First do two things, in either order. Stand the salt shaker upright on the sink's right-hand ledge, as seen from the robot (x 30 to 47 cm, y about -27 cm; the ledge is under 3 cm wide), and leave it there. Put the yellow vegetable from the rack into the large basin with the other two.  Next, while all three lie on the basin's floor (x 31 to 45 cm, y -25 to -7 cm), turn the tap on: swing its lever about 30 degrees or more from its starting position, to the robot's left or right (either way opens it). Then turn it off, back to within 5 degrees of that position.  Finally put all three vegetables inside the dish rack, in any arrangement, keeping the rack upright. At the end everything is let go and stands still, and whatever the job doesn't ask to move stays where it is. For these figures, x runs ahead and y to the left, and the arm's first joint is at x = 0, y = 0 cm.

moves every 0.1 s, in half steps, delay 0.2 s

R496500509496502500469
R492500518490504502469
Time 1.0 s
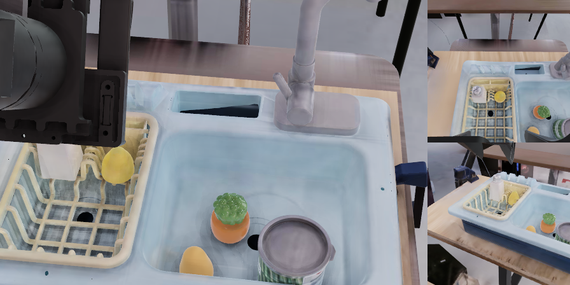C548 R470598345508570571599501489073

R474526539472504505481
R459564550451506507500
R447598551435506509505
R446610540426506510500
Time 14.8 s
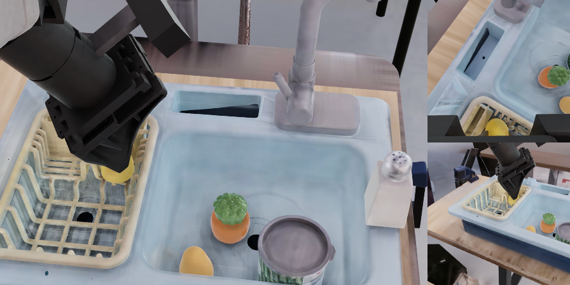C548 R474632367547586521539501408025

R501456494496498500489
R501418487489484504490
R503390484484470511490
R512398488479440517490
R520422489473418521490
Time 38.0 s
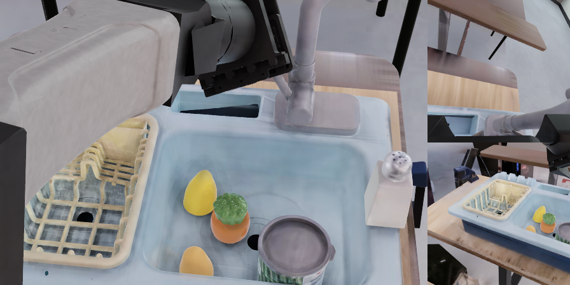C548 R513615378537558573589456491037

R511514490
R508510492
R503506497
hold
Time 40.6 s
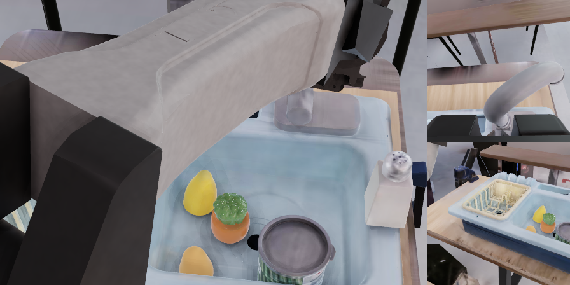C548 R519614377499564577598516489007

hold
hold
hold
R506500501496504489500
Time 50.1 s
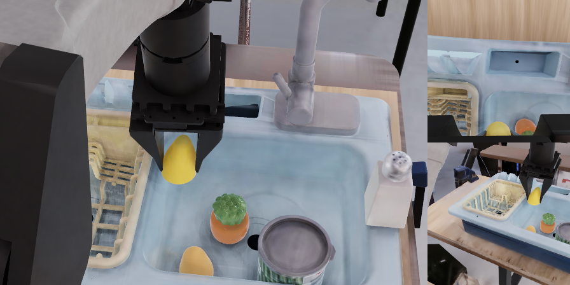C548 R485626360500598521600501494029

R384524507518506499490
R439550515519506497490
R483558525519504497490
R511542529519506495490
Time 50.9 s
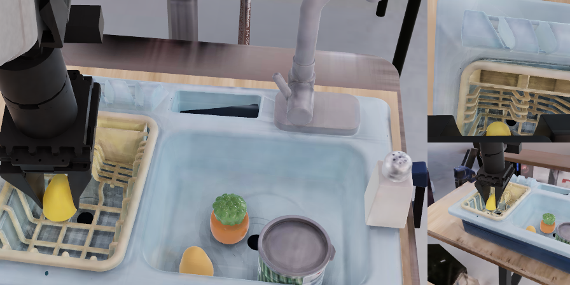C548 R460638356498598521600503498029

R514504513508504497490
R513500514508504497490
R514500513508504497490
R514500513508504497490
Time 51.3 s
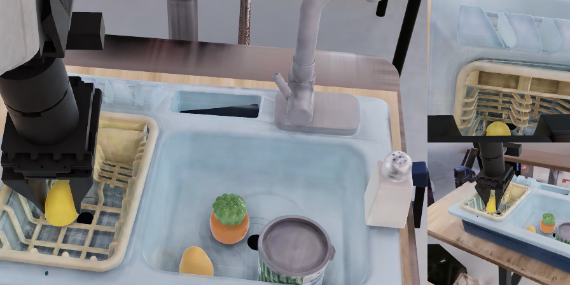C548 R460639355498598521600503498029

R514500513508504497490
R512500512508504497490
R509498508505502498490
R504496506
R503494503
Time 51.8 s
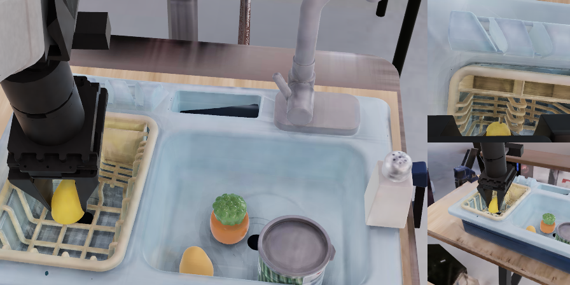C548 R462640356499597523600502496029

R501494503
R501494503
R501496503
R501494503
R500496500
R500496500
R498496499
R498496499
R498496499
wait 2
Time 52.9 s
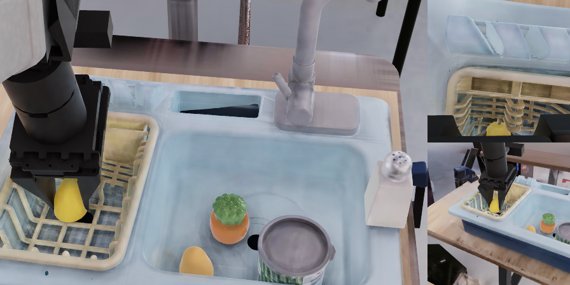C548 R462640357500597524600501496029

hold
hold
hold
R499500497500500500514
R498500499500500500511
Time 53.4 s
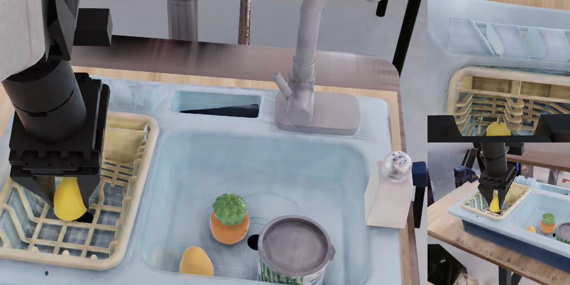C548 R462639357500597524600501496029

R498480499500500500508
R500460500498500499495
R506424485494500499500
R511390474491498501500
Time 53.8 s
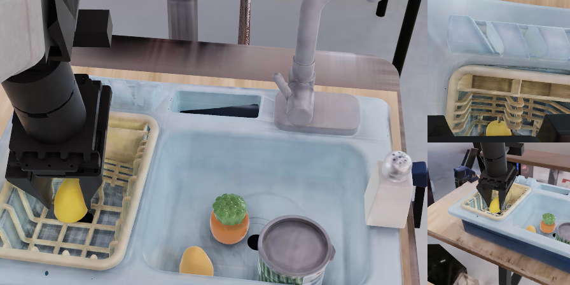C548 R462639356500597524600501496037

R544384458489498500500
R578394440487498501500
R615448421480502500500
R631496408475502502500
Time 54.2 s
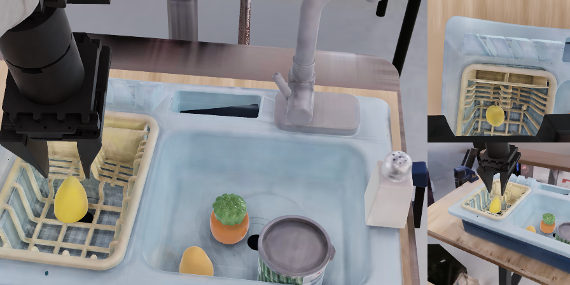C548 R466624356500597525600501495037

R619532416475502502500
R603550427479500504500
R559548449484498506500
R527542468488498508500
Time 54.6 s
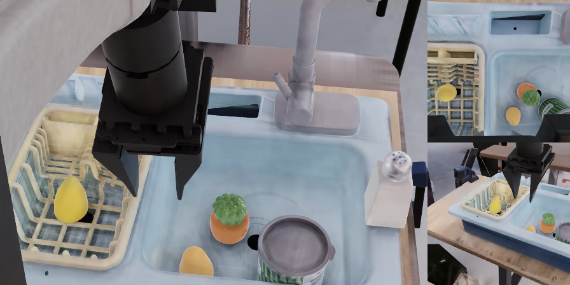C548 R488621345504598517599498487037

R502530490495496507500
R495520502498496506500
R495514507
R495512507
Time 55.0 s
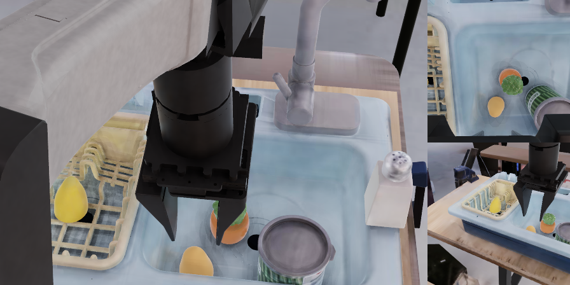C548 R495626338503599511599499485037

R496510505
R496510505
R496510505
R497510503
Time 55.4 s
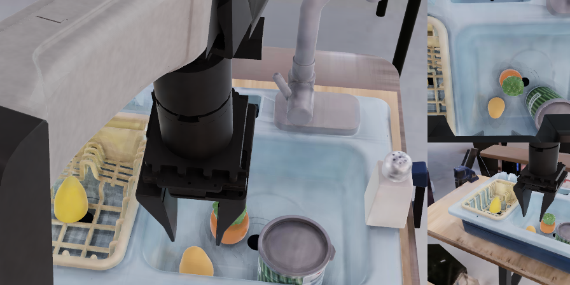C548 R494626338502599511599499486037

R499510502
R499508502
R501506503
R501502503
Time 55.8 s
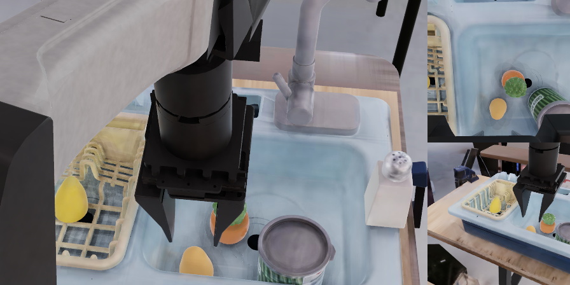C548 R494627339501599511599501487037

hold
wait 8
R505510509503500497500
R508524517506500496500
R508550517506500496500
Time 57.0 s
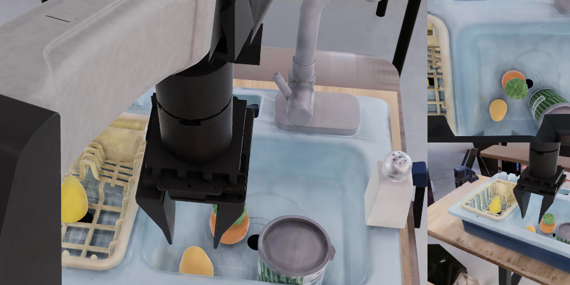C548 R494628339501599511599501487037

R505574509
R500576496
R497562492495500502500
R497540492496500500500
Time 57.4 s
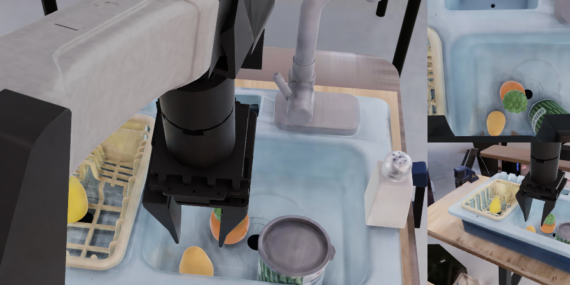C548 R495634341502599514599500487037

R496528489496500500500
R495522487
R494520484493500501500
R494516484495500502500
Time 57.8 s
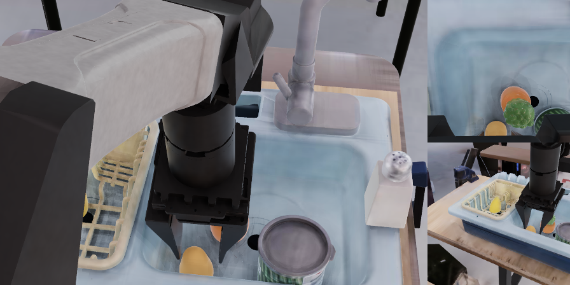C548 R495639342502599513599500487037

R494516484495500502500
R494514484495500502500
R494512484495500502500
R495510487
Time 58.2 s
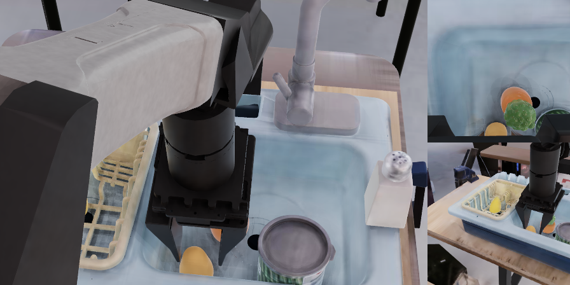C548 R495640341501599513599500487037

R497506492
R500502496
hold
hold
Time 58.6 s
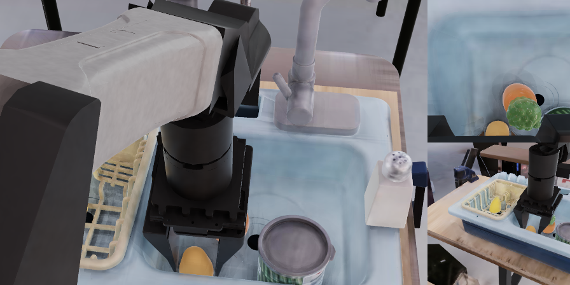C548 R494641340501599511599501487037

R500500500500500500480
R500500500500500500480
R500500500500500500488
R500500500500500500490
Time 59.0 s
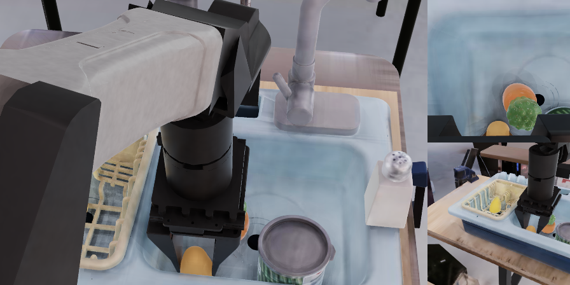C548 R494641340501599511599501487028

R500500500500500500490
R500500500500500500490
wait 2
R499478497498500499490
R497456497
R492412488493502501490
R490370483492502503490
R463356499498506499490
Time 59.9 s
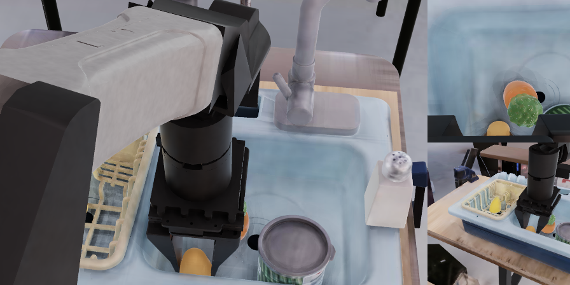C548 R494640339500600509599501487027

R435366509503510499490
R384428522505512498490
R355480533507514499490
R350524533507514499490
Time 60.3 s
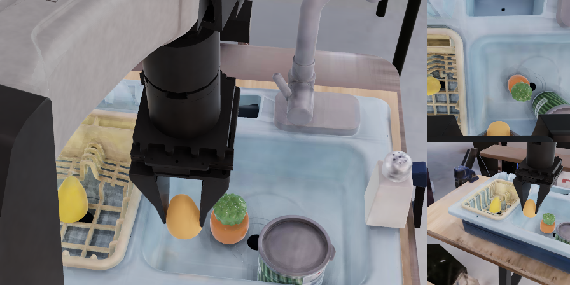C548 R489623343500599511599501487027

R363544535507512499490
R414552533510510498490
R454556530510506498490
R492556523508508497490
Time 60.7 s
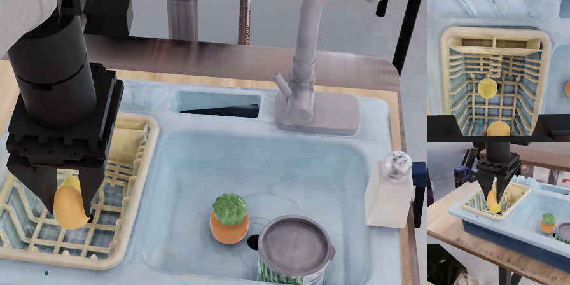C548 R464627346499599510599502490027

R504554517506508496490
R505542509502506496490
R504532502499504497490
R505518504
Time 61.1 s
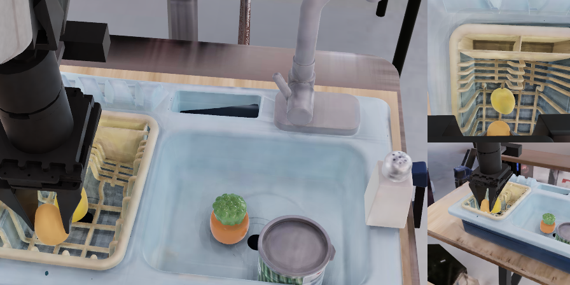C548 R460635347499599511599502489027

R504510502
R503504503
R503504503
R503502503
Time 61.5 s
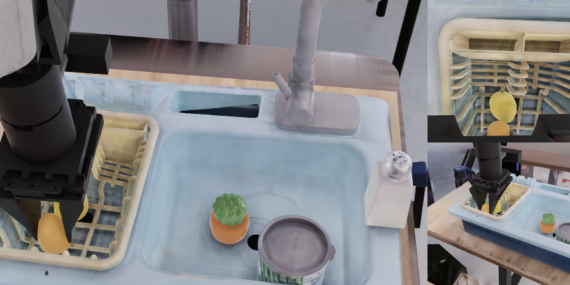C548 R460638347499599510599502489027

R503502503
R504502502
hold
hold
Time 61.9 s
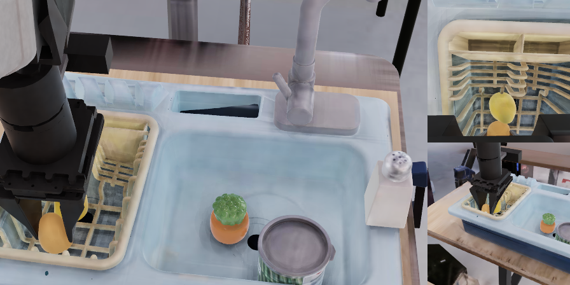C548 R460638347499599511599502489027

hold
hold
hold
hold
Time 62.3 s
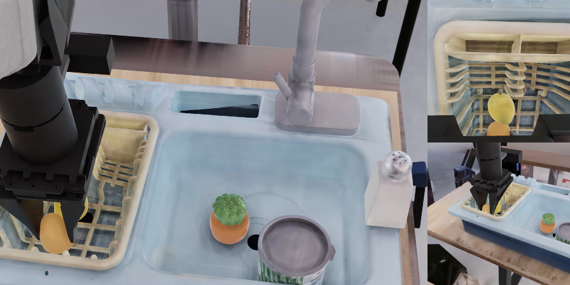C548 R460639347500599511599501487027

R500500500500500500514
R500500500500500500510
R500480500500500500508
R496462500
R511426496499498502500
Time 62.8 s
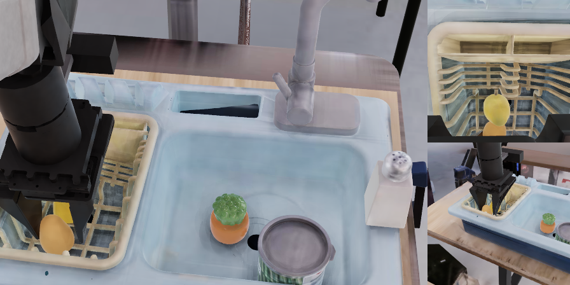C548 R462639347502599511599499487038

R525394493501496503500
R567390505511490500500
R608400512520486500500
R643426512525488498500
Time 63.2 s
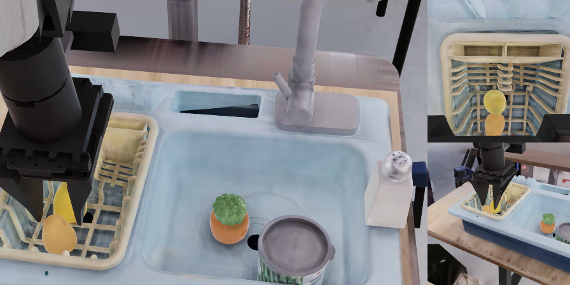C548 R465629349502599512599500487036

R655442515530486496500
R640454515528486495500
R622458520528484495500
R582468516523490497500
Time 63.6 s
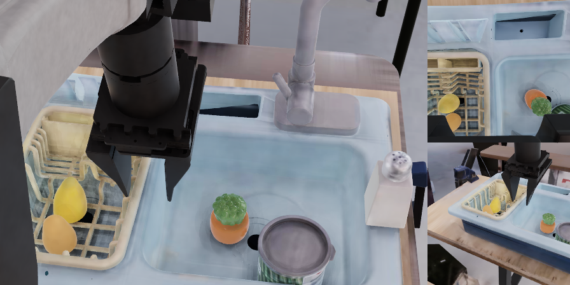C548 R487625349503598518599500484036

R551484509513494499500
R519492506506494502500
R503494508506492502500
R498492510506492502500
